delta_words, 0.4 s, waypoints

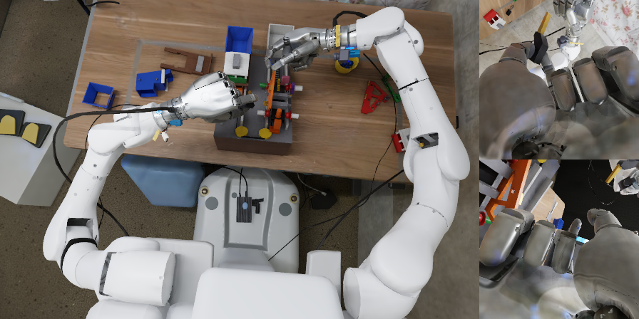R 83 709 394, -67 17 -72, 41 -72 -55, 14, tips -57 -149 233, -55 -170 234, -29 -143 139, -8 -144 134, 11 -149 126. L 29 671 275, 62 68 38, 54 -73 42, 9, tips -59 157 217, -59 175 218, -33 153 124, -12 156 120, 8 161 112. Camera 1037, 0 98 20, 100 0 0

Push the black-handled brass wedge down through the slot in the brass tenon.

R left 6 down 4 away 19 tipaway 19 ccw 9 tipright 14 open 2t500499500i500500500l500500500 L right 3 down 27 away 10 tipnear 23 ccw 9 tipright 6 close 9t500500500i500500500r500500500
